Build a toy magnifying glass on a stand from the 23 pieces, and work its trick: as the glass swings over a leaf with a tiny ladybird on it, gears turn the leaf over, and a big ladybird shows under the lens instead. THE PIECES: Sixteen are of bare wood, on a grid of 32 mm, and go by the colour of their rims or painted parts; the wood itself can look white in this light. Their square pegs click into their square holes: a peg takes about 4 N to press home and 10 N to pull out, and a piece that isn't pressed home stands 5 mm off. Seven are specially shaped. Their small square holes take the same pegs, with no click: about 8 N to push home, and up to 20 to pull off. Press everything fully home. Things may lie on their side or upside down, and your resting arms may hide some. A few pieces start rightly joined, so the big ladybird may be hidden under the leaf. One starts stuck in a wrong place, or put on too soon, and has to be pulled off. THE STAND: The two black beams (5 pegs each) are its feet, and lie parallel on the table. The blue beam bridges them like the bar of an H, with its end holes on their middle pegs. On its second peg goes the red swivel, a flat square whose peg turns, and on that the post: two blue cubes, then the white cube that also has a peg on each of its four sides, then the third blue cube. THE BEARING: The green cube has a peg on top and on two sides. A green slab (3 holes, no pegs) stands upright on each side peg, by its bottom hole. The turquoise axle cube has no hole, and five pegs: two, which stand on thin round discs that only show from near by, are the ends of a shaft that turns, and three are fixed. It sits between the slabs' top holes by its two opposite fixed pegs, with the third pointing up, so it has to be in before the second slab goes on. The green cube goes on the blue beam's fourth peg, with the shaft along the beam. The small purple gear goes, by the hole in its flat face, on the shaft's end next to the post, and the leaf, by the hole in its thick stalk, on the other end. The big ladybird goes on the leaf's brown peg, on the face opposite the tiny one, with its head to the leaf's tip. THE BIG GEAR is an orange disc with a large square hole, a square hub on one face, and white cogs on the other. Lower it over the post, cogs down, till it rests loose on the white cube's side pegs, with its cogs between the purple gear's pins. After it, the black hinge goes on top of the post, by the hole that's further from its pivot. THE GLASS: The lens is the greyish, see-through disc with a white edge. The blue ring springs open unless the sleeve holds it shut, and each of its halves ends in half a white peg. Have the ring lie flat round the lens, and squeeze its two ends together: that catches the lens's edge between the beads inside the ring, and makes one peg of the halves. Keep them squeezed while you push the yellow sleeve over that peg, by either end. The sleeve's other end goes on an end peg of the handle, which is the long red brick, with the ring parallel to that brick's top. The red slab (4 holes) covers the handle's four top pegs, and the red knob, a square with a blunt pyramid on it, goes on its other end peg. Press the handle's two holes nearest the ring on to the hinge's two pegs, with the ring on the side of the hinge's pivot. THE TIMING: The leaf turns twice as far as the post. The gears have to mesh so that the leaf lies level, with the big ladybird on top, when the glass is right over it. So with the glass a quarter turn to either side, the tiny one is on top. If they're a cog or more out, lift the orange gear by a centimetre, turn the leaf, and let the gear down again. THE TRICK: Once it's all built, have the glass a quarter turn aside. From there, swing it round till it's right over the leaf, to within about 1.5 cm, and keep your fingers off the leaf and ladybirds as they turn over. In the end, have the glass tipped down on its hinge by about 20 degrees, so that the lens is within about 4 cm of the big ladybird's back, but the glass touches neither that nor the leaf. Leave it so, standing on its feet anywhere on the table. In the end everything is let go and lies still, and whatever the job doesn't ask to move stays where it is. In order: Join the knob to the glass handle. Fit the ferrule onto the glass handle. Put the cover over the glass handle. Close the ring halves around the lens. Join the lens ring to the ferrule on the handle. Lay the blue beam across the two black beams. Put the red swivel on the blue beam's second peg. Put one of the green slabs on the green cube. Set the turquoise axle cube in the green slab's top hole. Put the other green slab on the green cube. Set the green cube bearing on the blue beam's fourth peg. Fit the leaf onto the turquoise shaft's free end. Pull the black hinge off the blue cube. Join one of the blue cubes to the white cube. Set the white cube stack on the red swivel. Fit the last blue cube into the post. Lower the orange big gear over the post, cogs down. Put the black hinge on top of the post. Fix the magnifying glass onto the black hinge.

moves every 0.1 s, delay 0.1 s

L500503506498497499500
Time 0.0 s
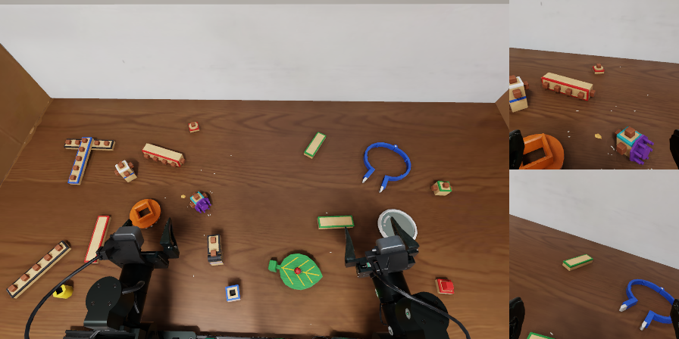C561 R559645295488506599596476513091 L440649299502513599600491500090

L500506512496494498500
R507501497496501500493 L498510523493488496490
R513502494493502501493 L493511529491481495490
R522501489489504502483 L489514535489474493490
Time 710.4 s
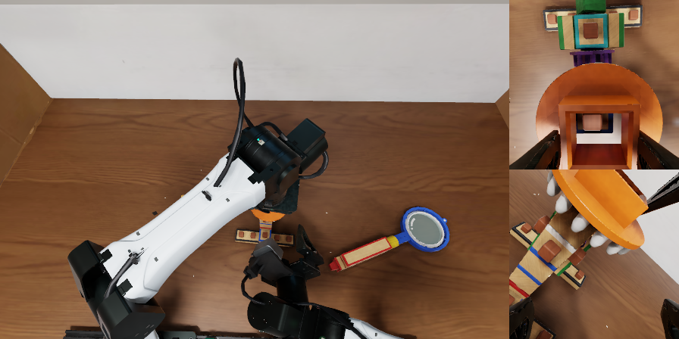C561 R515651291498526596576438519079 L506640306502598521599501486044

R499498500 L495483503505500499490
R499498500 L495483503506500498490
R499499500 L495483503506500498490
R499498500 L495483503505500499490
R499499500 L495482503506500498490
R498499500 L495482504506500498490
L495482503506500498490
L495482503506500498490
L495482503506500498490
L495482503506500498490
L497485503504500499490
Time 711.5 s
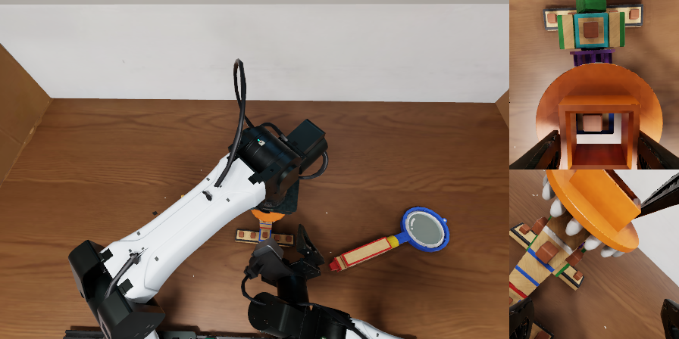C561 R515651291498526597576437519079 L506640306502598521599501486044

L499489502
L502495502501500499490
L500495502502500499490
L498495503504500499490
L498495502504500499490
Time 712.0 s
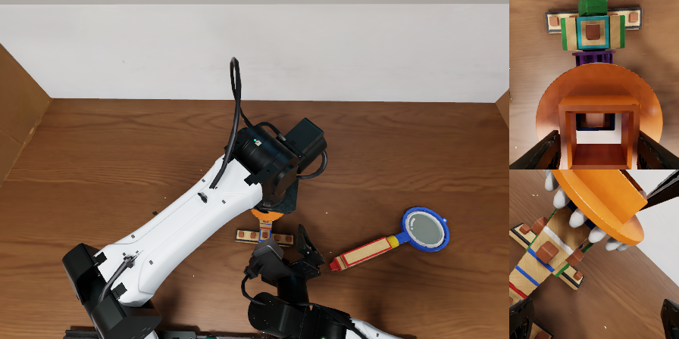C561 R515651291498526597576437519079 L506639306503597523599501486044

L497495501
L497494501
L498495501
L498495501
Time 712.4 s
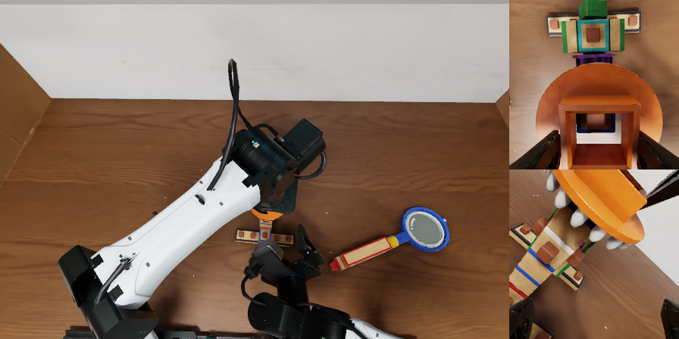C561 R515651291498526597576437519079 L506639306503597525599500486044

L498495501
L498495501
L498495501
L498495501
L499495501
L499495501
L499495501
L499496501
L499496501
L499496501
L499496501
L499496501
L500497501
L500498501
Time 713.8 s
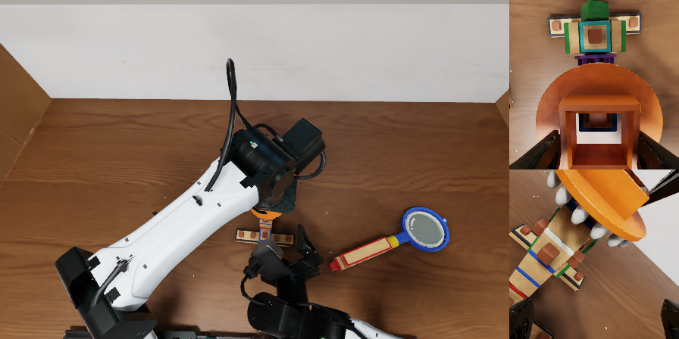C561 R515650292498526597576438519079 L505638306503597526599501486044

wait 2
L500505502498498500490
L499510504496497500490
L499514504495496500490
L500515503495496500490
L501515503495496500490
L501516502495497501490
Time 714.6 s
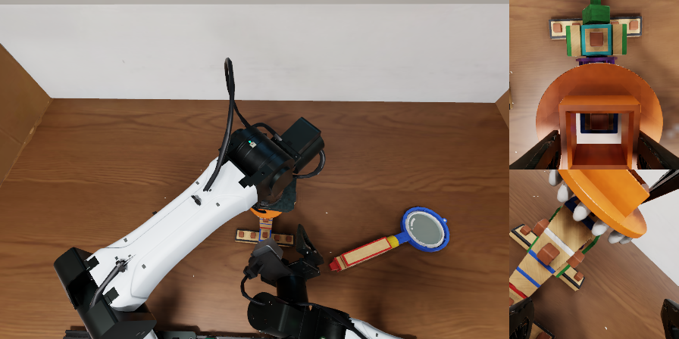C561 R515650292498526597576438519079 L505638307503596526599500487044

L502510499497499501490
L502505497499502500490
L502506497
L500506497
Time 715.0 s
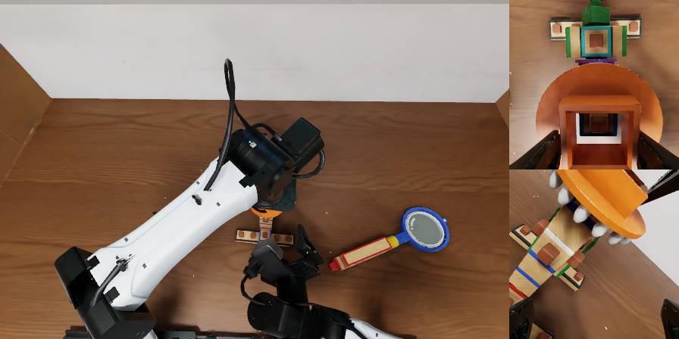C561 R515650292498526597576438519079 L505638307503596526599500488044

L500504498
L500503498
L500503498
L500502498
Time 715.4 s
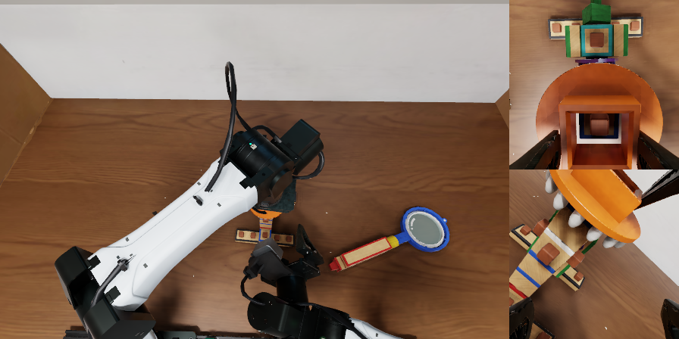C561 R515650292498526597576438519079 L505639307503596526599500488044

L500502498
L500502498
L500502498
L500502498
L500501498
L500501499
L500501499
L501501499
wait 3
L501503498
L501505497499502500490
L501506497
L501504497
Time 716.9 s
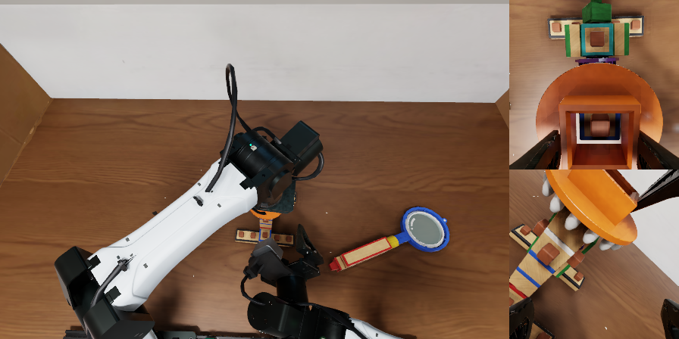C561 R515650292498526597576438519079 L505640307503596526599500487044

L502502497
L502502497
L502504497
L501505497
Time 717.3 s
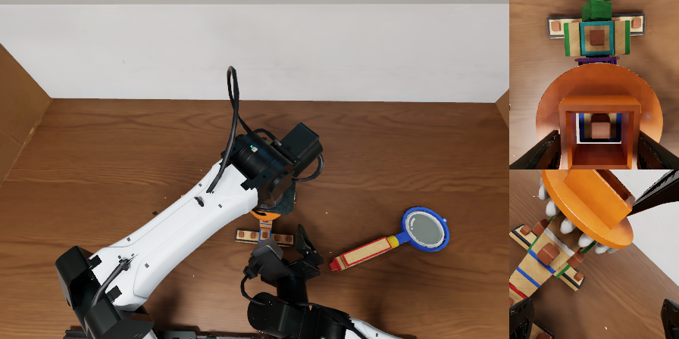C561 R515650292498526597576438519079 L505641307503597526599501487044

L501504497
L501502497
L501502498
L501502498
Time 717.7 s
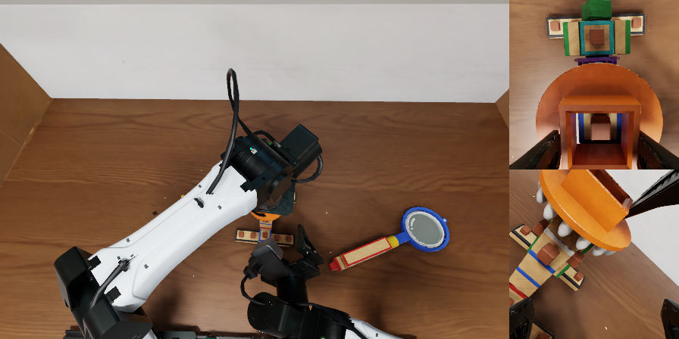C561 R515650292498526597576438519079 L505642307503596526599500486044

L501502498
L501502498
L501502498
L501502498
L501502498
L501502498
L501502498
L501502498
L501502499
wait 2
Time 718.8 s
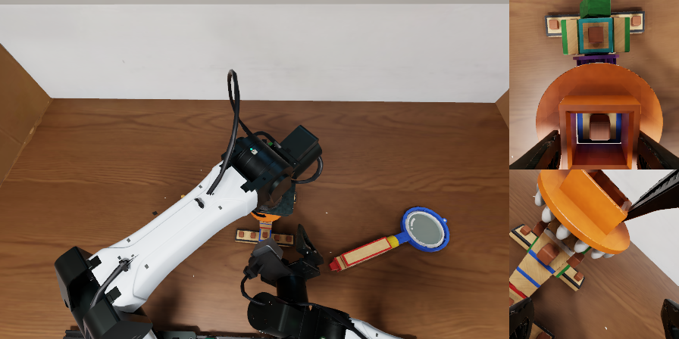C561 R515650292498526597576438519079 L505642306503597526599500486044

L501504499500503500490
L501508499501506500490
L500509499501509501490
L500507499501511500490
L500507500500512500490
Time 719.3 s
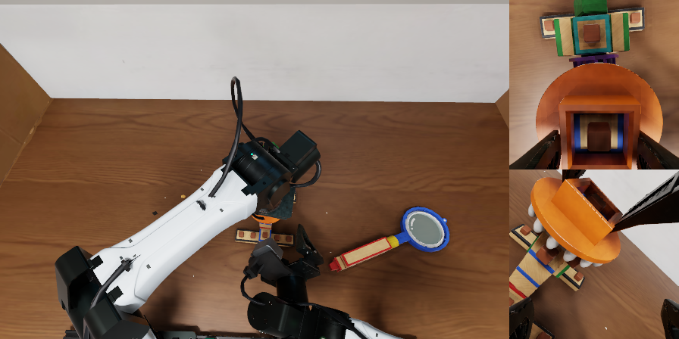C561 R515650292497526597576438519079 L505645306504596526598501480044

L500508500500512500490
L500507500499508500490
L500506499499505500490
L501504500
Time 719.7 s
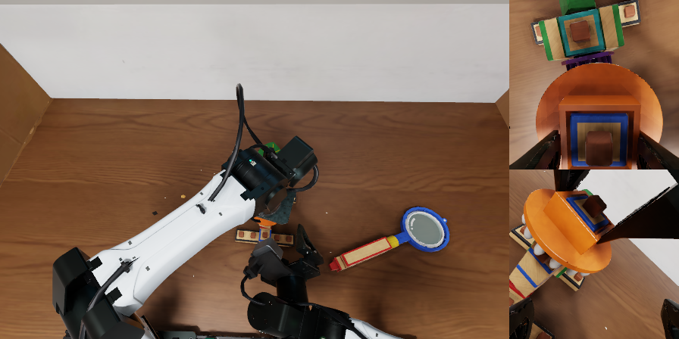C561 R515650292497526597576438519079 L505648306506596526595502470044

L501505500
L500505500
L500505500
L500504501
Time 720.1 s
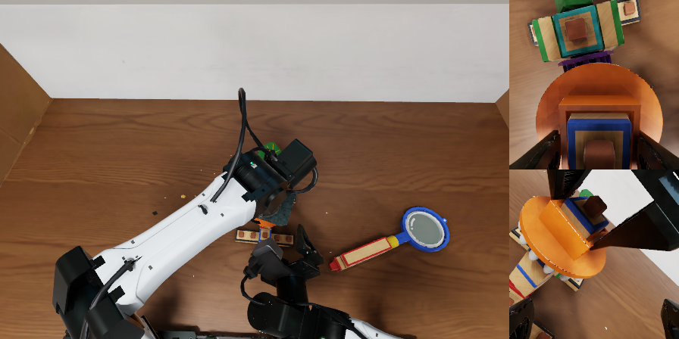C561 R515650292497526597576438519079 L505650306506596526595503468044

L500504501
L500502501
hold
hold
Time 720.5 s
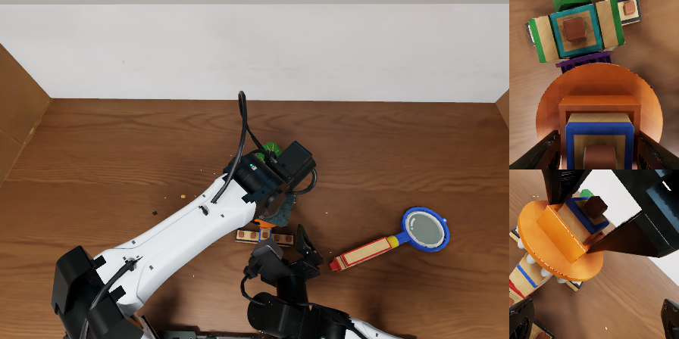C561 R515650292497526597576438519079 L506651306506596526595502468044

hold
L500501500499499499526
L500501500499500499526
L500501500499500499521
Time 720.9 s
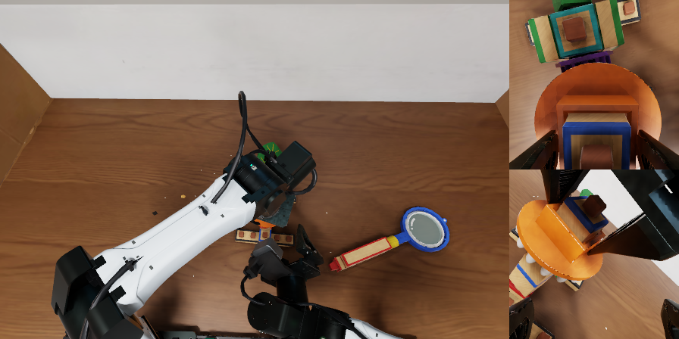C561 R515650292497526597576438519079 L506651306507596526595502468058

hold
L498500502
L498500502
L498500502
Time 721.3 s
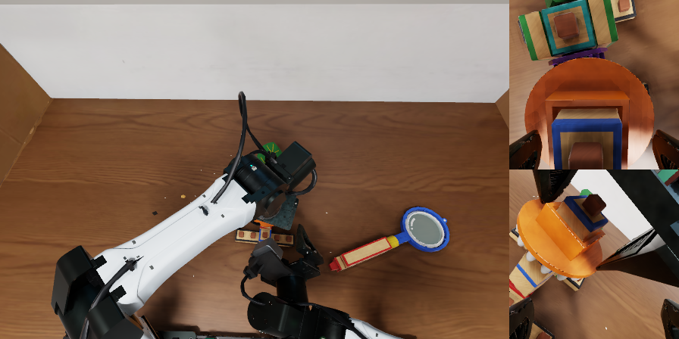C561 R515650292497526597576438519079 L506652305508597525595500467068

L498499502
L498499502
L498499502
L498499502
L498499502
L498499502
L498499502
L498499502
L498499502
L499499502
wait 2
R500499500 L500488499
R500499500500500501500 L501477498501500499500
L502463496502500498500
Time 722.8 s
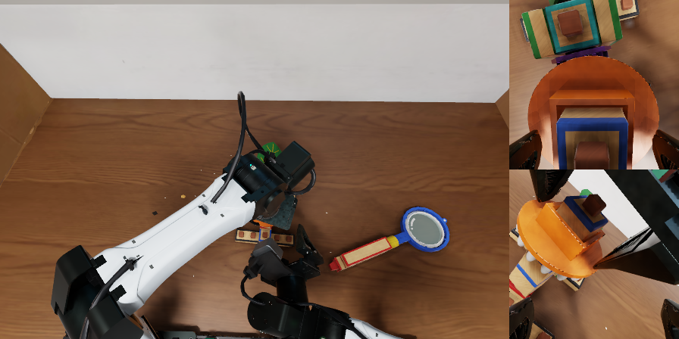C561 R515650292497526597576438519079 L505652305507597523595501468068

L505451497504500496500
R499491498497499502500 L498443500506499495500
R498483496494497503500 L491440506507497495500
R499479497489495507500 L473456509508494495495
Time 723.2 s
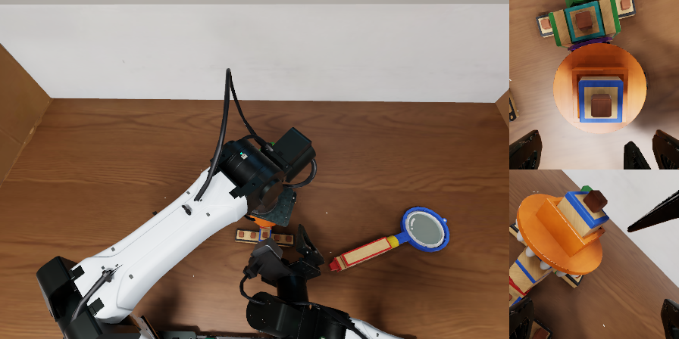C561 R515650291498528596574436520079 L503639303507597524595501468068

R499480499485493510500 L456475514510492495495
R500486501479491512500 L446500510510492497500
R499490501476489513500 L444520504508493500500
R497493500475486516500 L448537499506495502500
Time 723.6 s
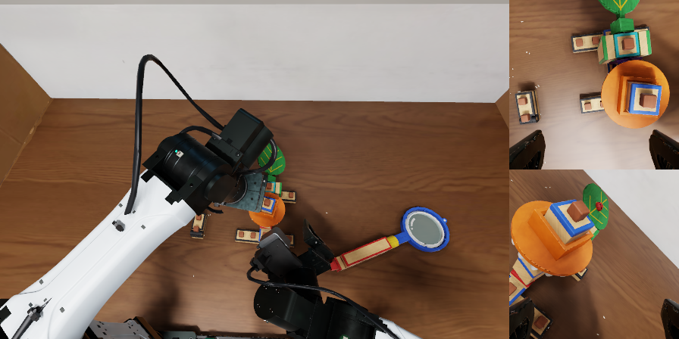C561 R517644291492543590576444533079 L489631307513592536597495478064

R494495498475484517500 L451544497505495503500
R493497497475483517500 L456549494505496504500
R491498496476481517500 L459550493504497504500
R490500496477481518500 L463554492503497504500
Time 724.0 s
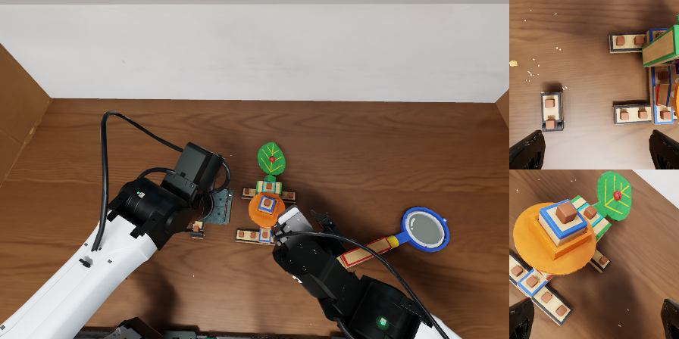C561 R520641294478561576581468549079 L474645307511589545599495485064

R489502495478480519500 L465556492503497504500
R489501494480480522500 L471557492501499504500
R489500494481480524500 L476557492500499504500
R490502493483480526500 L484553496498500503500
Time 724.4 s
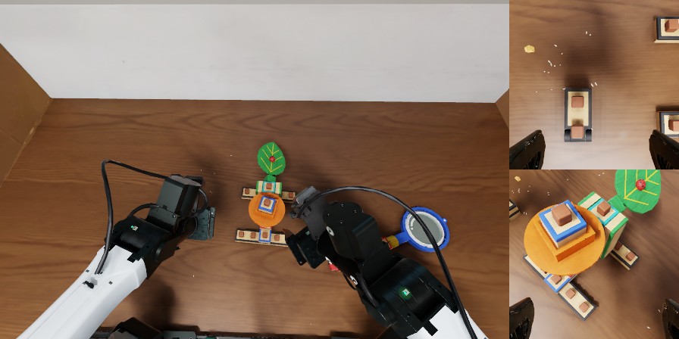C561 R522642296461568562581492558079 L464661306508586550599496489064

R490503493484480527500 L488549497496501503500
R489501494487480529500 L494539501495501503500
R490502493489481529500 L498532501494502502500
R491504492492483527500 L500520500496502501500
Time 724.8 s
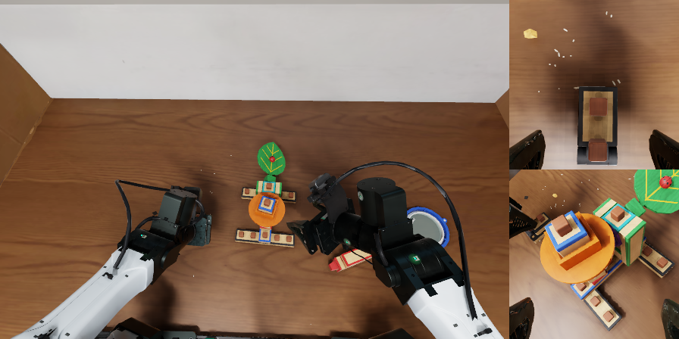C561 R523642300436561546571525565079 L459676307506585552600499491064

R492508490492485524500 L500513498497501501500
R493508488494487519500 L501508497
R493507488496489515500 L501504498499501500500
R495506488497491511500 L502504498
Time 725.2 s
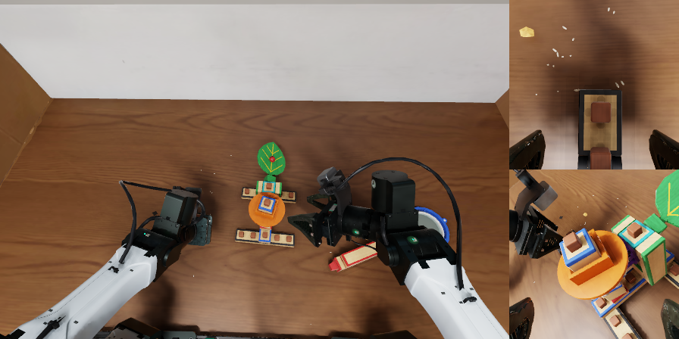C561 R522642302420547538558542570079 L459678308505586551600499490064

R497507488496494507500 L502504498
R499508489496496504500 L502504498
R500508490497497503500 L502504499
R500509491497497503500 L502504498
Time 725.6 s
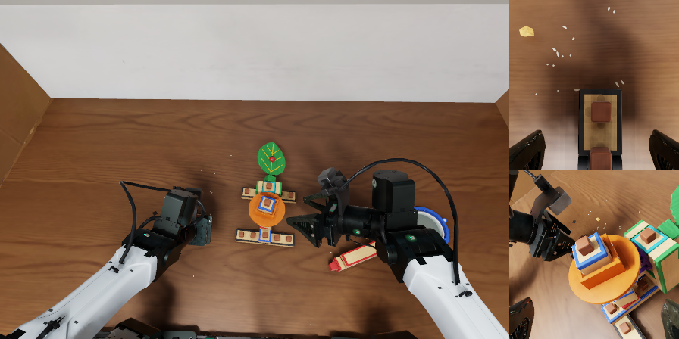C561 R521642301416543534552545573079 L459678308505586551600500490064

R500509491497497502500 L502504498
R501509491497498502500 L502504498
R501509492497498502500 L502504498
R501509492497498502500 L502504498
R501509492497498502500 L502504498
R501509492497498502500 L502503498
R501509491497498502500 L501503499
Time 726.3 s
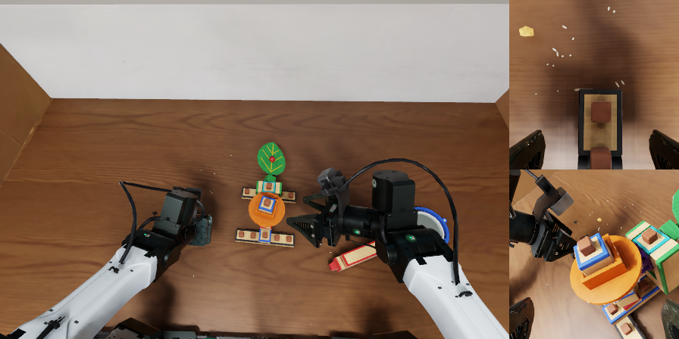C561 R521642301416542534552545573079 L459678308505586551600499490064

R501507493498498502500 L501503499
R500503496 L501503499
R500502497 L501503499
R500502497 L501503499
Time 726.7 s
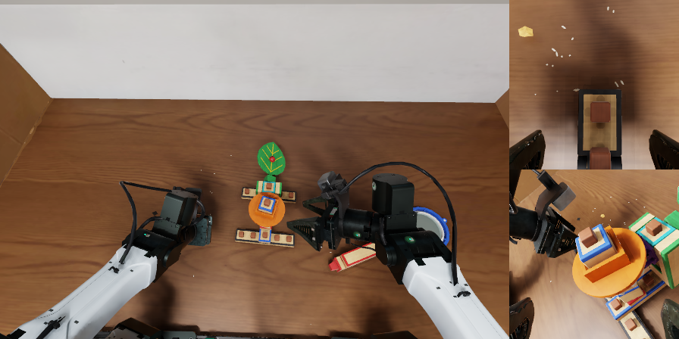C561 R521643300415542532550547572079 L459678308506586551599499490064

R500503497 L501503499
R500503498 L501503499
R500503498 L501503499
R500503497 L500502499
R501503497
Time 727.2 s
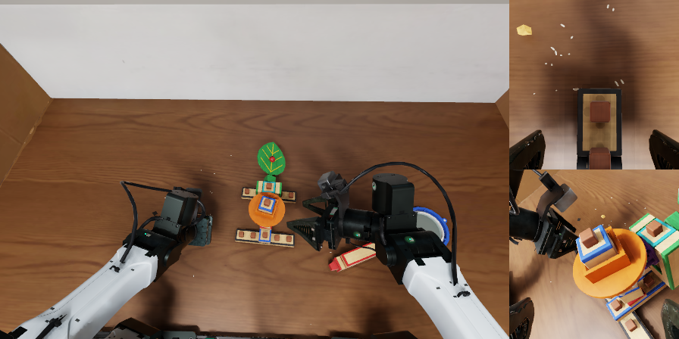C561 R521643300415541532550547572079 L459678308506586551599499490064

R501503497
R501503497
R500503497
R500503497 L500506503499500500495
R500502498 L501511506500500500495
R500502498 L501515507
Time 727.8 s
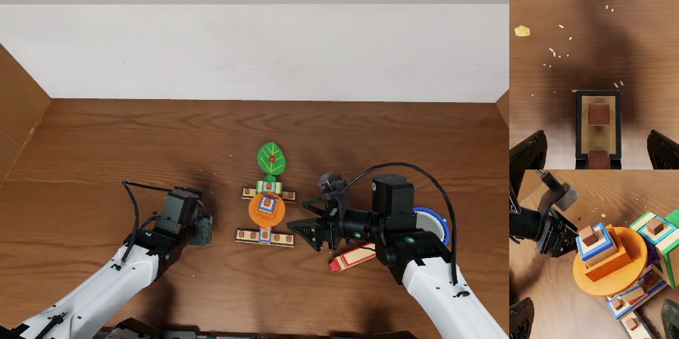C561 R521643299415541532550548572079 L459679309506586551599499490061

R500501498 L500515506
R500501498 L499511504
L498508503
L498507504
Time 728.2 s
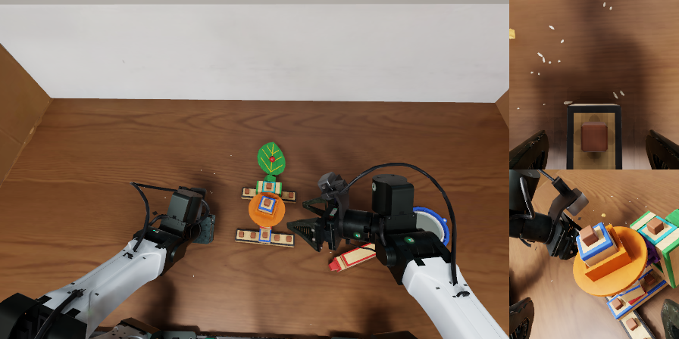C561 R521643299415541532550548572079 L460684311506586551599499489060

L498508504
L497506502
L497506502
L497506504
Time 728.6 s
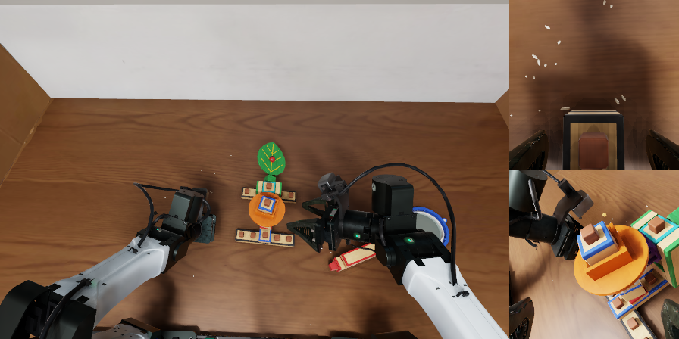C561 R521644299414541531550548572079 L460686312506586551599499489060

L498507504
L497505502
L497502501
L498500501
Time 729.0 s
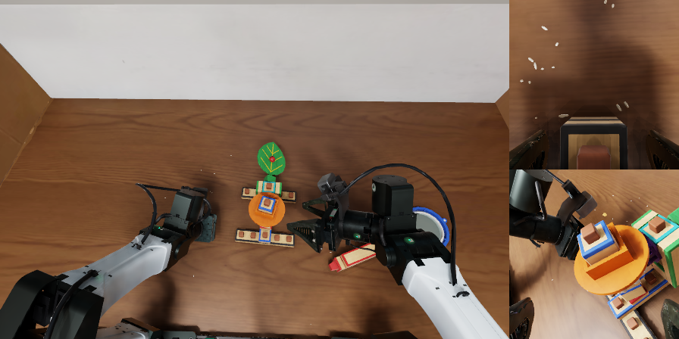C561 R521644299414541531549548573079 L460688312506586551599499489060

L498500501
L498500501
L498500501
L498500501
L498500501
L498500501
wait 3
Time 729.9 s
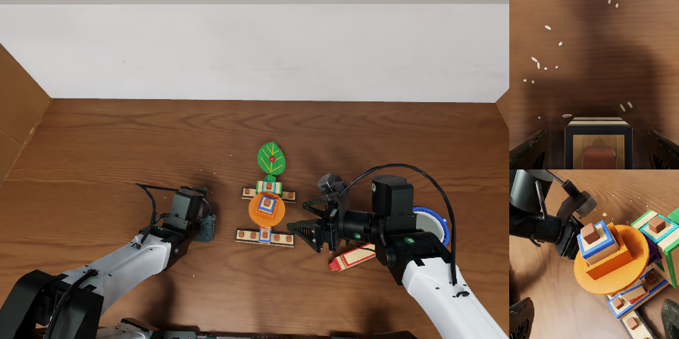C561 R521644299414541531549548573079 L460688313506586551599499489060

hold
L500500501500499500460
L500500501500499500460
L500499501500499500462
L500499501500500499469
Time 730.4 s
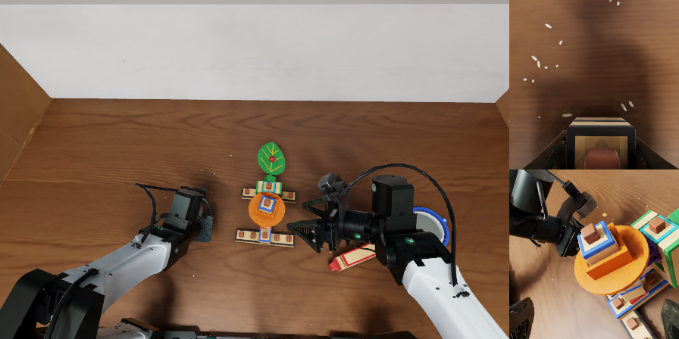C561 R521644299414541531549548573079 L460688312506586550599500489032

L501498501500500499469
L501499501500499499469
L500498501
hold
L500498501
L500498501
hold
L500498501
hold
L500498501
L501498501
L501499501
L501499501
L501499501
hold
L500488502501500500490
L501477502502500499490
L504462504503503499490
